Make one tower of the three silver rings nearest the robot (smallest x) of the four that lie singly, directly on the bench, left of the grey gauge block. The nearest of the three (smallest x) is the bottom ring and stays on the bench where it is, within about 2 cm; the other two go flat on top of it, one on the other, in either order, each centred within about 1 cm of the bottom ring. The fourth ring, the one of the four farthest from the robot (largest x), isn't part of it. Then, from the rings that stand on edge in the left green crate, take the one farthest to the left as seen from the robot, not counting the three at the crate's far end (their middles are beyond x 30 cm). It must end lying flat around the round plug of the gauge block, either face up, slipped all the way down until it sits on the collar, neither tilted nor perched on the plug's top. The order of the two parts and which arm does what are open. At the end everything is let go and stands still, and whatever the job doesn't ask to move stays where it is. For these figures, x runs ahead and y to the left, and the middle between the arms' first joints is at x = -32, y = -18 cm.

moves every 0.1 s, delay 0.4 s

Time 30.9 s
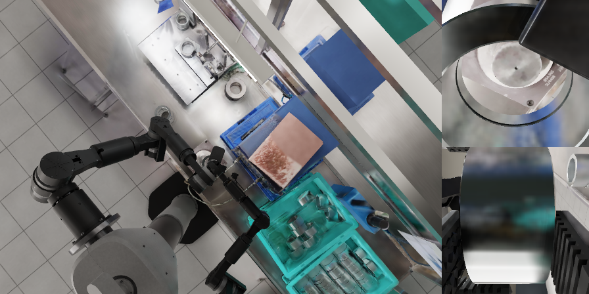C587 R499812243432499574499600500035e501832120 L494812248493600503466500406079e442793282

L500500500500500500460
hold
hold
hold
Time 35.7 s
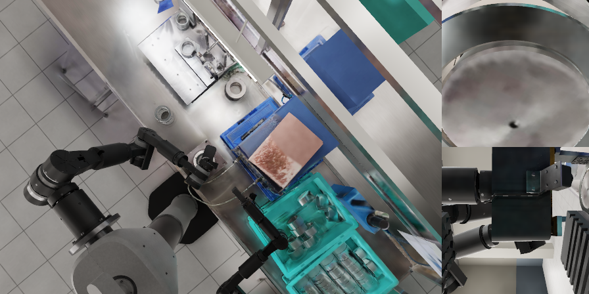C587 R518811222432499574499600501048e513835105 L485842251492600504465501406075e423816274

hold
hold
hold
hold
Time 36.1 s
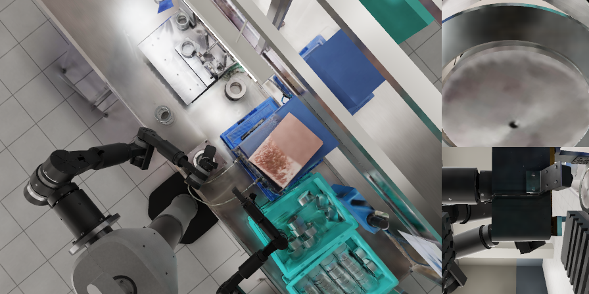C587 R518811222432499574499600501048e513835105 L485842251492600503465501406079e424816274

L500495500
L500490500
L500484500
L501479500
L502472499e515492491
L502466499e519489490
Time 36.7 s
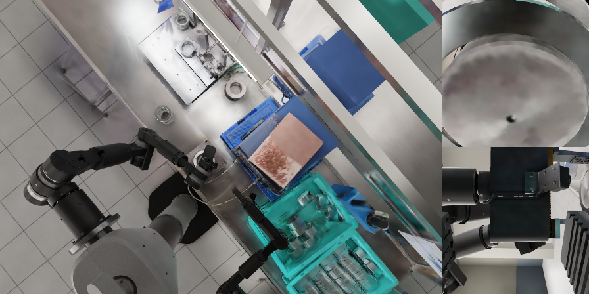C587 R518811222432499574499600501048e513835105 L485840250492600503465500406079e425815273

L503473498
L503483499
L501492500
L500498500
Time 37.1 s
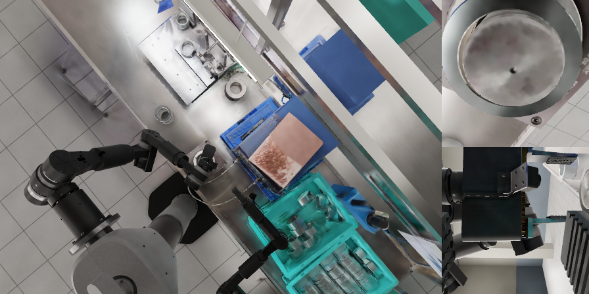C587 R518811222432499574499600501048e513835105 L484829251491600503465500406079e429813271

hold
hold
hold
hold
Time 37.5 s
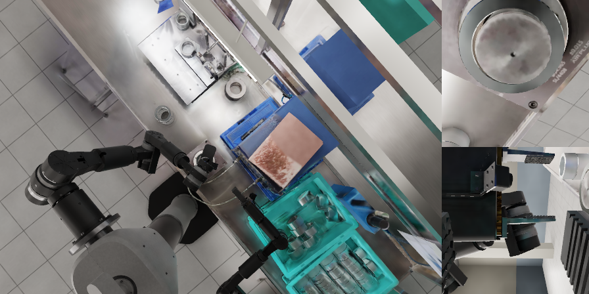C587 R518811222432499574499600501048e513835105 L485824250492600503465500406079e432811270

hold
hold
hold
hold
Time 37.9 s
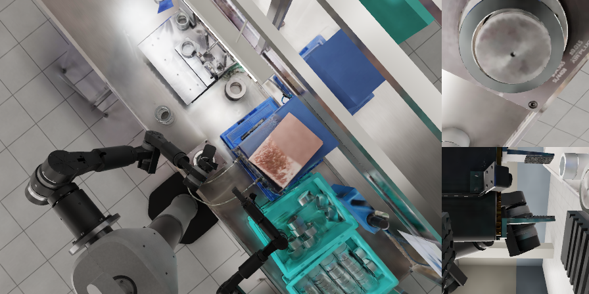C587 R518811222432499574499600501048e513835105 L485824250492600503465500406079e432811270

hold
hold
hold
hold
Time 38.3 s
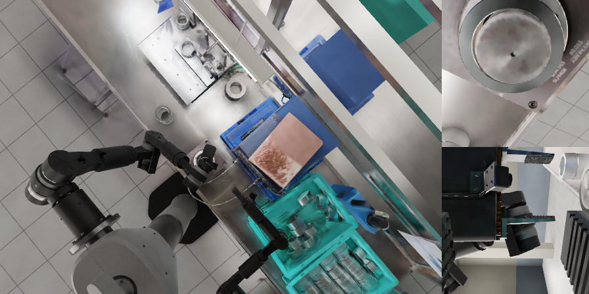C587 R518811222432499574499600501048e513835105 L485824250492600503465500406079e432811270

hold
hold
hold
hold
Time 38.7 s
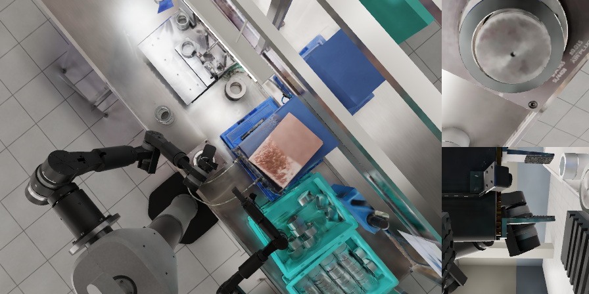C587 R518811222432499574499600501048e513835105 L485824250492600503465500406079e432811270

done
